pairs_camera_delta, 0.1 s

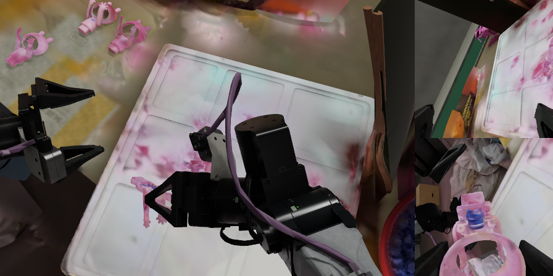R -53 86 652, -81 7 59, 59 14 80, 59. L -171 -22 685, 94 -19 28, 4 88 48, 85. Camera 814, 0 -46 -89

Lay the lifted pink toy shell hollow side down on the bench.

R: position x=+15 y=-16 z=-41 rotation rx=-17.7 ry=-10.9 rz=+17.7 grip=-13 | L: position x=+34 y=+34 z=-30 rotation rx=+11.5 ry=+6.4 rz=+6.3 grip=+1
